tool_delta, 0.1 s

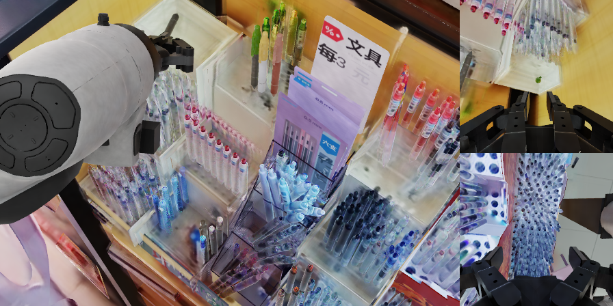R 291 619 72, -3 100 -2, -53 -4 -85, 85. L -98 553 446, 12 66 74, -99 2 14, 24. Camera 914, -1 88 48, 100 1 0

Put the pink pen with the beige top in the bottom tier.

L495479483492514488499
